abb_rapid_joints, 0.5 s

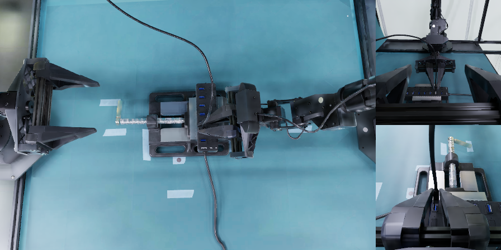R joints -2 13 49 -6 -37 4, 4 -15 91, -3 91 -42, 100 3 -1, 7. L joints 0 -53 69 0 -14 -1, -2 177 296, 0 -100 -4, -100 0 2, 70. Camera -149 -3 799, 22 4 -98, -1 -100 -4
T_ROB_R: MoveAbsJ [-2.0,12.6,48.7,-6.4,-36.7,3.7], vmax, fine, tool0;
T_ROB_R: g_MoveTo 6.9;
T_ROB_L: MoveAbsJ [0.0,-53.4,68.6,-0.2,-14.4,-1.1], vmax, fine, tool0;
T_ROB_L: g_MoveTo 70.4;

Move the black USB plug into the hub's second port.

T_ROB_R: MoveAbsJ [-1.8,13.4,49.1,-5.9,-37.9,3.3], vmax, fine, tool0;
T_ROB_R: g_MoveTo 0.0;
